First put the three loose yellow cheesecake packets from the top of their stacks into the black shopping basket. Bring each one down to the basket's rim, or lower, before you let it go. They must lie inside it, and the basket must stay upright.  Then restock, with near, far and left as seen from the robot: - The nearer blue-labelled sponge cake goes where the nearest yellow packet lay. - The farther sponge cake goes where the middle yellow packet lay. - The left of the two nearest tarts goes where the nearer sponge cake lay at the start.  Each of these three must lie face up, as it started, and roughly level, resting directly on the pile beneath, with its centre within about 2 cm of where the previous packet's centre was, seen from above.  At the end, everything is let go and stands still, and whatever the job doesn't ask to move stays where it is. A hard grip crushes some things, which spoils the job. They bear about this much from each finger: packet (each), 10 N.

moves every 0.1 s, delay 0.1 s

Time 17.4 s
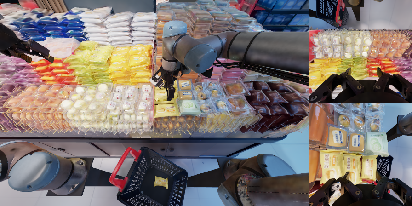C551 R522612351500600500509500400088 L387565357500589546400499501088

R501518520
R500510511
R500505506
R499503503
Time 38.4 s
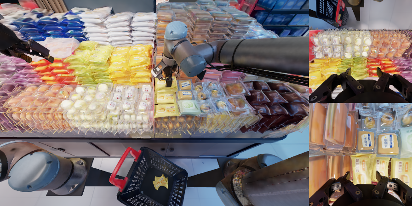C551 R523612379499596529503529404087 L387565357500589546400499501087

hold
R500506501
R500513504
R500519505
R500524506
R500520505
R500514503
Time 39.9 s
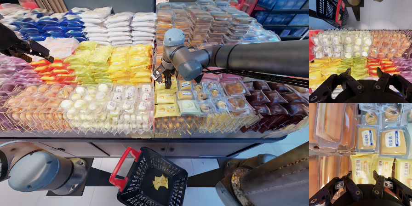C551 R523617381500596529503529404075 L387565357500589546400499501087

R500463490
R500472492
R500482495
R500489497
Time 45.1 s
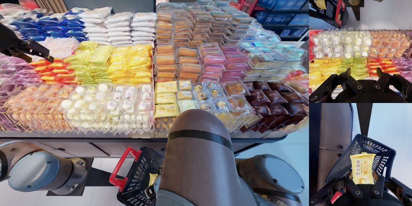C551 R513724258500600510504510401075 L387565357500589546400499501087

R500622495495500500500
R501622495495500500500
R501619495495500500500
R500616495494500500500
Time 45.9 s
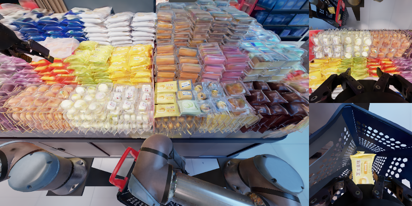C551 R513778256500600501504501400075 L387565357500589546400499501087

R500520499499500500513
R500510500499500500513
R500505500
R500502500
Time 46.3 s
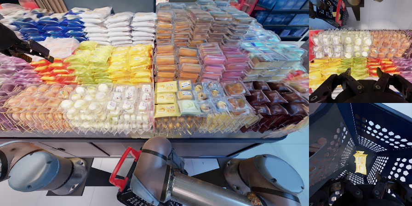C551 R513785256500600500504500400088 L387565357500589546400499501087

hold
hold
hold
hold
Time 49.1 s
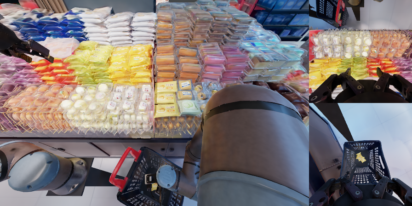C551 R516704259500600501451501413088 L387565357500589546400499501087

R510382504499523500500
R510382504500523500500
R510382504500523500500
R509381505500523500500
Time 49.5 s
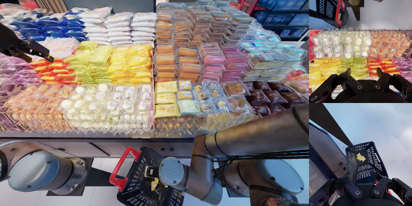C551 R518676261500600500436500423088 L387565357500589546400499501087

R511382510500525500500
R512382515500527500500
R516386526500530500500
R518389536500533500500
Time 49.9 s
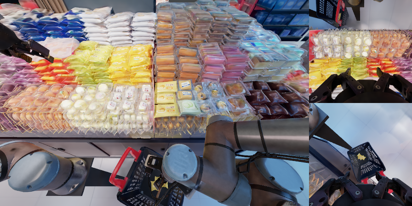C551 R519648263500600500421500438088 L387565357500589546400499501087

R523399551500529500500
R526407564500525500500
R530423579500521500500
R532436590499519500500
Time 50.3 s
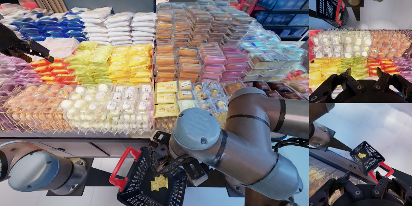C551 R524623274500600501409500459088 L387565357500589546400499501087

R534454599499517500500
R536467605499516500500
R536479609500515500500
R537488611500515500500
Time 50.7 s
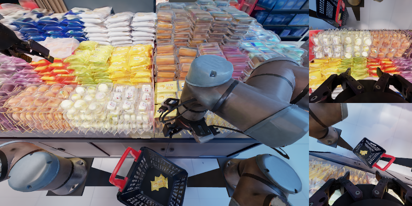C551 R532610297500600500404500473088 L387565357500589546400499501087

R537494613500514499500
R537498614500514499500
R536499612500514500500
R535500610500514500500
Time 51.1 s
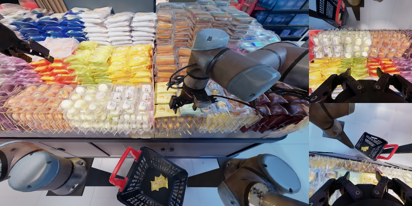C551 R540608324500600500401500485088 L387565357500589546400499501087

R530506597500512500500
R526511584500510500500
R519521565500507500500
R513529551500505500500
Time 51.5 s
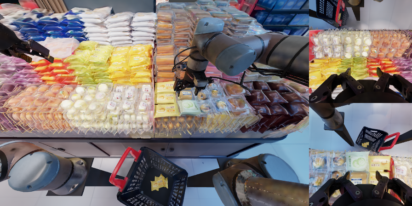C551 R548609348500600500400500495088 L387565357500589546400499501087

R508525534
R505518521
R503511511
R502507505
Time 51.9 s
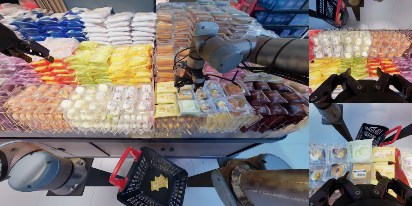C551 R550614357500600501400500498088 L387565357500589546400499501087

R501504502
R501503501
R500502501
hold
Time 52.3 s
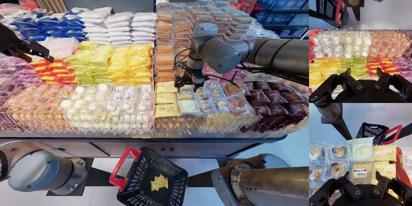C551 R550615358500600501400500499088 L387565357500589546400499501087

hold
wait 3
R500507500
R500515500
R500522500
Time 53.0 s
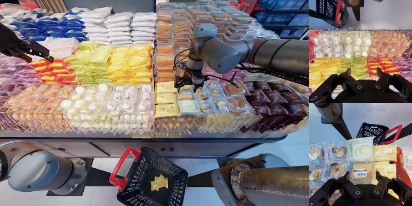C551 R550616358500600500400500499088 L387565357500589546400499501087

R501527500
R501522500
R501516500
R501509499499499500494
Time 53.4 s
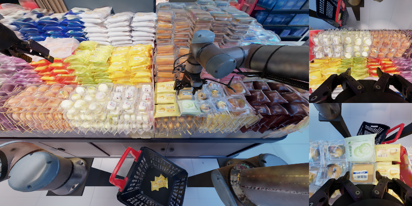C551 R550621358500600501400500499088 L387565357500589546400499501087

R500505499499499500494
R500502499499499500494
hold
R500489500
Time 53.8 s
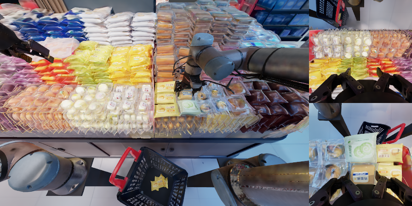C551 R551623358500600500400500498082 L387565357500589546400499501087

R500479500
R500465500
R500452501
R500459500
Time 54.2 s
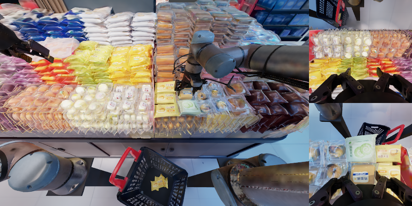C551 R551620358500600499400500498082 L387565357500589546400499501087

R500469500
R500480500
R499488500
R499492500
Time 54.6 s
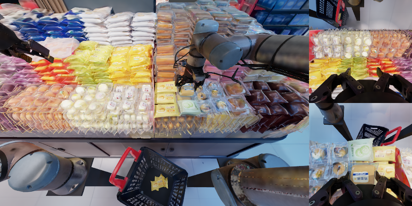C551 R551613358500600499400500498082 L387565357500589546400499501087

R499495500
R499497500
hold
hold
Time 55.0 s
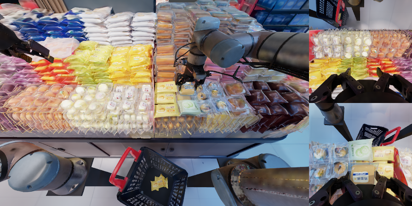C551 R551611358500600500400500498082 L387565357500589546400499501087

hold
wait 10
R485500499503501500500
R470500499505501499500
R446499497509500499500
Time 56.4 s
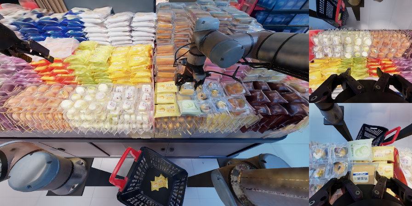C551 R549611358500600500400500498082 L387565357500589546400499501087

R427500496512500498500
R420506484516500498500
R418513471519500498500
R437523455519500498500
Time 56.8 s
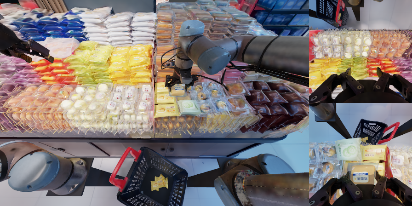C551 R535612357502600509400502498082 L387565357500589546400499501087

R457532443518500499500
R475537449513500499500
R487539458509500500500
R494535473506500500500
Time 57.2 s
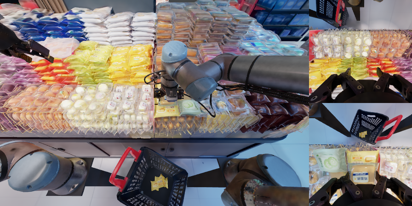C551 R522619346504597523400504499082 L387565357500589546400499501087

R497530484503500500500
R499521492
R500514496
R500508498500500500506
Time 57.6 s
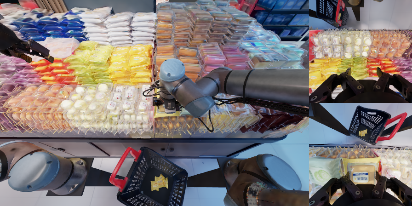C551 R521626341504596526400504499082 L387565357500589546400499501087

R500504499500500500506
R500502500500500500506
R500501500500500500506
hold
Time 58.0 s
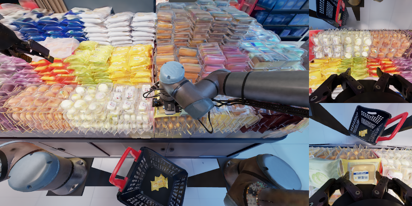C551 R521628340504596526400504499087 L387565357500589546400499501087

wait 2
R499488497
R499476493
R502463498
R504454504501500500500
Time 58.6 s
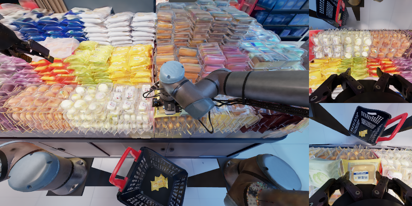C551 R521626340504596526400505499088 L387565357500589546400499501087

R514455525502501499500
R522458544502501498500
R534465560503502497500
R543471570503502496500
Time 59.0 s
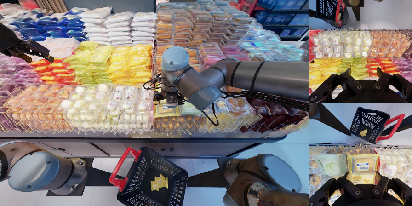C551 R523616344505596527400505499088 L387565357500589546400499501087

R554480572504502495500
R563488572504502494500
R567494567504502494500
R569498563504502494500
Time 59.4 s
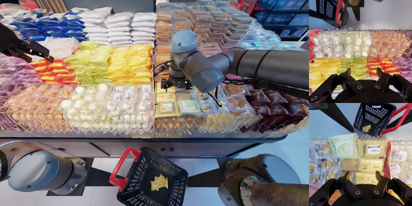C551 R535611361509595530400509501088 L387565357500589546400499501087

R558506552503502495500
R547513542502502496500
R532514528501501498500
R520511517
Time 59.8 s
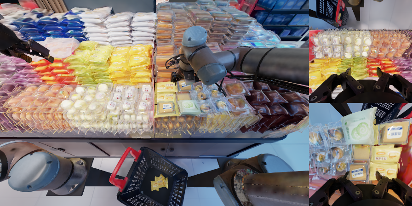C551 R549612374513594532401513503088 L387565357500589546400499501087

R511507509
R505503504
R503502502
hold
